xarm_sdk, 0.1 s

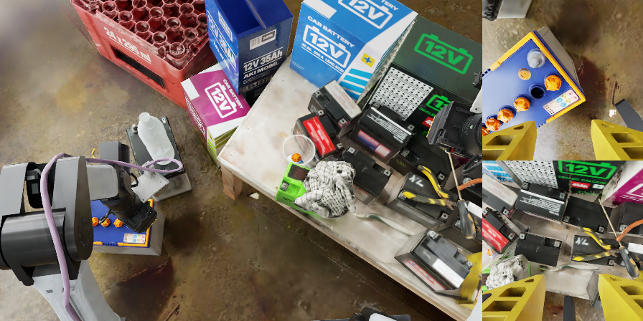R 301 -351 324, 37 -17 -92, -42 -91 0, 38. L 289 229 -23, -1 -2 -100, -65 -76 2, 40. Camera 69 0 892, 35 -2 -94, -6 -100 0
right.set_servo_cartesian([300.9, -351.0, 324.1, -179.7, -23.8, -25.2])
right.set_gripper_position(344)
left.set_servo_cartesian([289.2, 228.6, -23.2, 178.8, -0.1, -40.7])
left.set_gripper_position(356)

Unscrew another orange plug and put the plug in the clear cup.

right.set_servo_cartesian([300.9, -351.1, 324.3, -179.7, -23.9, -25.2])
right.set_gripper_position(333)
left.set_servo_cartesian([290.7, 244.1, -42.7, 179.5, -0.2, -42.9])
left.set_gripper_position(358)
